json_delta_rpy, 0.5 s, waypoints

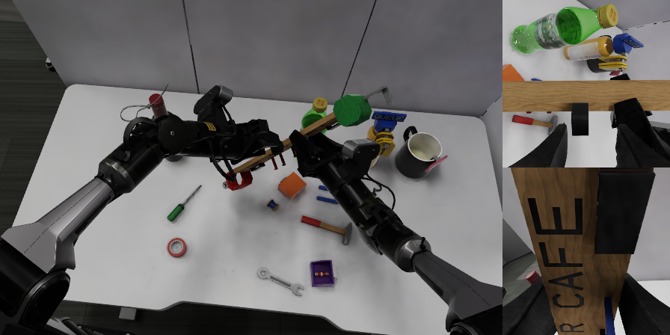R 409 -62 286, 78 63 -1, 52 -64 -57, 46. L 375 11 301, 38 -71 -60, 5 -63 78, 36. Camera -4 -7 938, 46 5 -89, 12 -99 0

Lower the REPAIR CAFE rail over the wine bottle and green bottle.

{"right": {"position": {"x": -0.4, "y": -0.3, "z": 0.0}, "rotation": {"roll": 0.0, "pitch": -0.1, "yaw": 0.1}, "grip": 0.34}, "left": {"position": {"x": -9.7, "y": 22.4, "z": 11.4}, "rotation": {"roll": 0.4, "pitch": 1.1, "yaw": -0.2}}}
